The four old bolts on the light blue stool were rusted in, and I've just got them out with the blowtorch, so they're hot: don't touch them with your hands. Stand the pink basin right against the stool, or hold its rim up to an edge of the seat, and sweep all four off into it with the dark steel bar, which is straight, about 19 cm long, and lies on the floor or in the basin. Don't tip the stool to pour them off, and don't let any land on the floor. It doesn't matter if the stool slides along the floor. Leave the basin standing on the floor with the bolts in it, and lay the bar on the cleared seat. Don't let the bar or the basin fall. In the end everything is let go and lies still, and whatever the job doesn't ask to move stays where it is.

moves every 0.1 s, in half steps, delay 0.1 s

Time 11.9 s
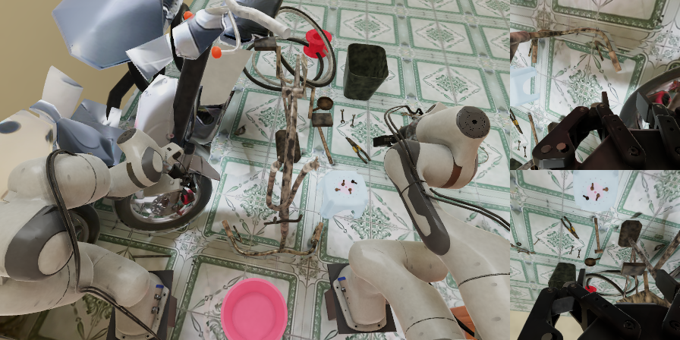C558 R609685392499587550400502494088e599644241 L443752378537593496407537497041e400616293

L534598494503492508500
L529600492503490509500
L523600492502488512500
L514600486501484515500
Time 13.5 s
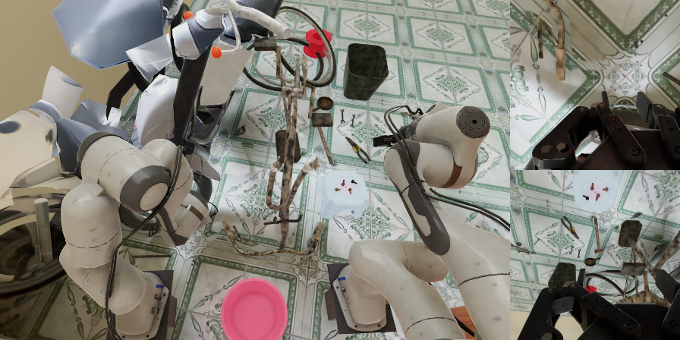C558 R609685392499587550400502494088e599644241 L435800361506600499417505445041e431633333

L483524493500480511500
L487520498501486510500
L486516503501488508500
L489512504503488508500
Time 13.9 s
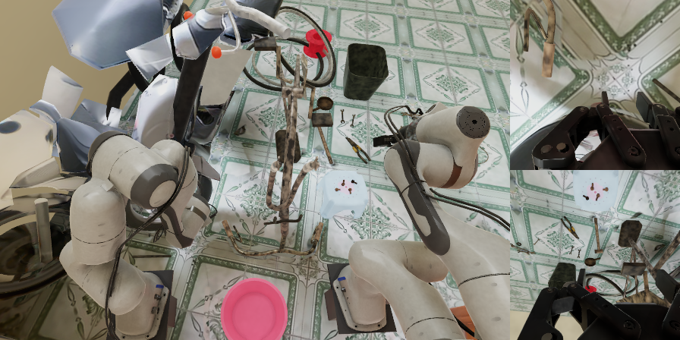C558 R609685392499587550400502494088e599644241 L433803359503600498422501437041e434636336

L489512504503490508500
L489510504503490508500
L491510503502492506500
L493508505502494506500
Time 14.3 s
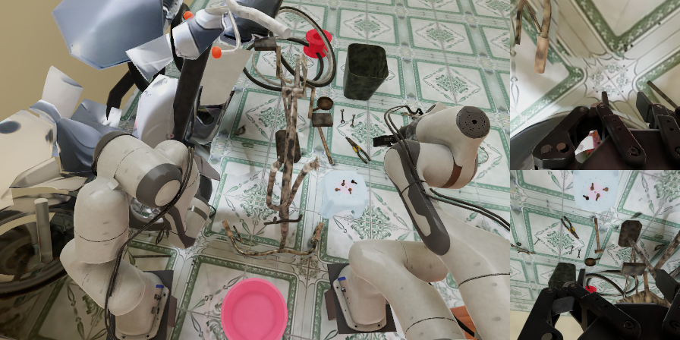C558 R609685392499587550400502494088e599644241 L431805358501600497425499433041e435638337

L496504508502496506500
L501502510
L502498512
L504498511
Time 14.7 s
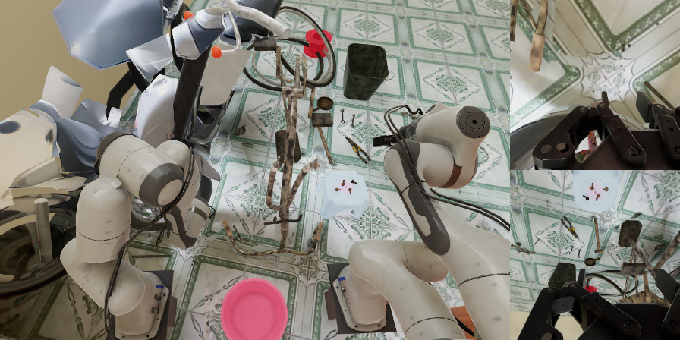C558 R609685392499587550400502494088e599644241 L430806357500600496427498432041e436639338

L503498509
L505498507
L503500503
hold
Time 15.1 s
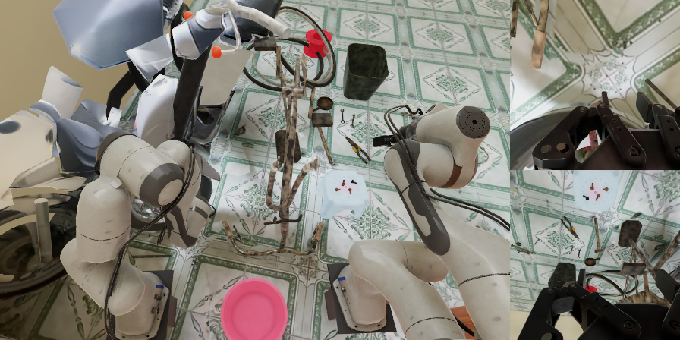C558 R609685392499587550400502494088e599644241 L430806359499600498427498432041e436639338

L503500497
hold
hold
hold
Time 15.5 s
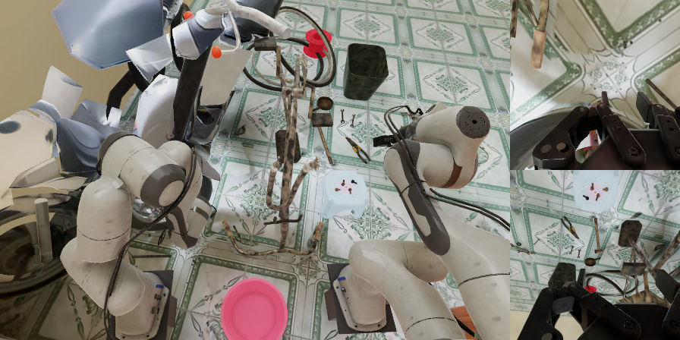C558 R609685392499587550400502494088e599644241 L430806359498600498427497432041e437639338

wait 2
L485508493497490499500
L472518487496482499500
L451532477494466500500
L437546472493456498500
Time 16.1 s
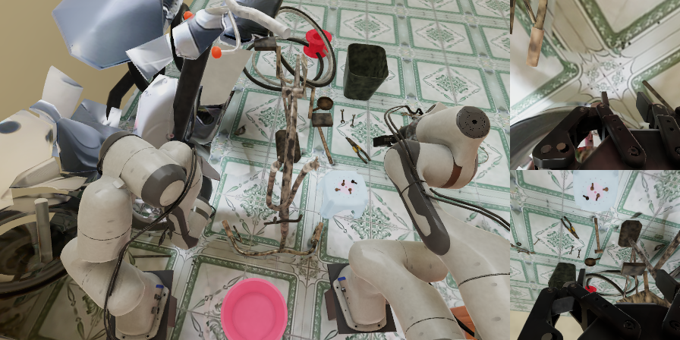C558 R609685392499587550400502494088e599644241 L428806357497600497431496428041e437640339

L432556469492450494500
L430562472494450494500
L432566477497450492500
L433570479499450492500
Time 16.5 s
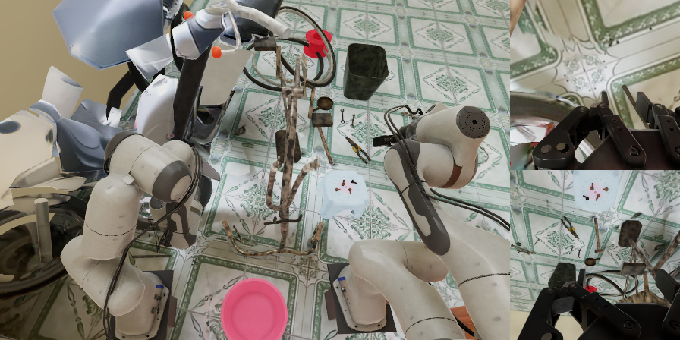C558 R609685392499587550400502494088e599644241 L418813351498600492453492412041e438645344

L434574483503452490500
L436578487506454492500
L439582490508456493500
L440586492509458495500
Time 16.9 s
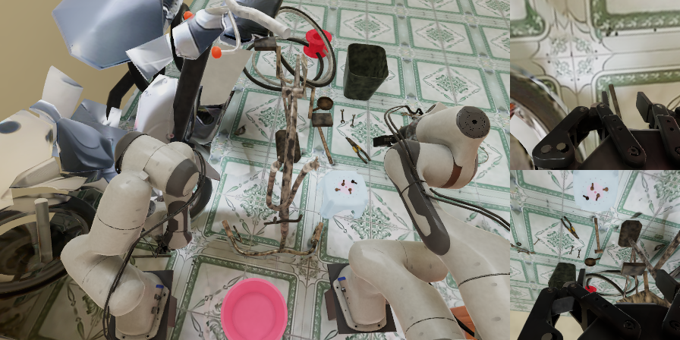C558 R609685392499587550400502494088e599644241 L407823347502600493480494402041e440656352

L455566499507472495500
L463566503507478495500
L471562508509482495500
L476560509509484495500
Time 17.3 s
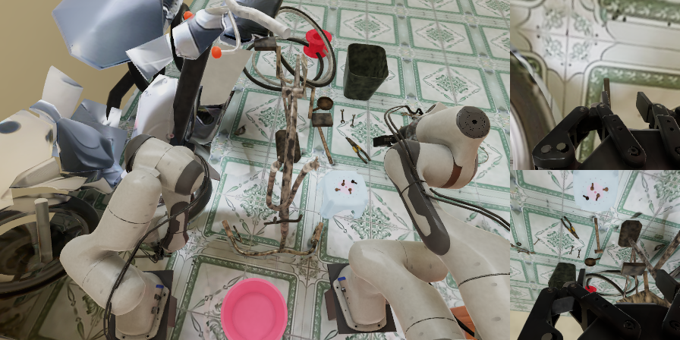C558 R609685392499587550400502494088e599644241 L401833345503600495496496400041e441666357

L480544509509490495500
L484540508507494495500
L487536511507498495500
L490534512507498495500
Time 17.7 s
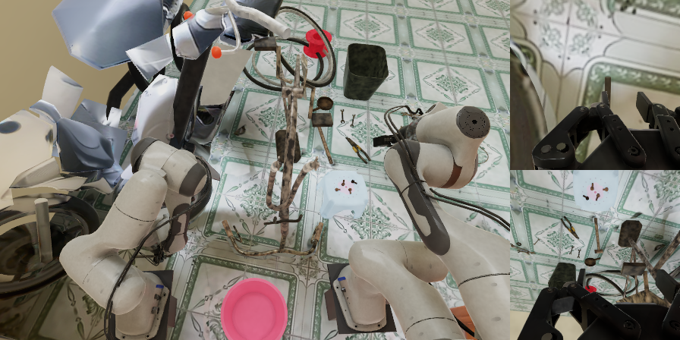C558 R609685392499587550400502494088e599644241 L399839344503600497502497400041e441673360

L491532512507500495500
L491528510507500495500
L491522510505500496500
L493520511505502496500
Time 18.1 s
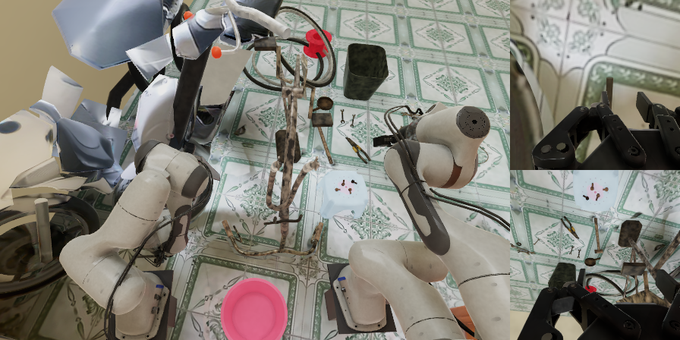C558 R609685392499587550400502494088e599644241 L399842344503600498503498400041e442676361

L495520510505502496500
L497522510505502496500
L497518510504502494500
L499514509504502494500
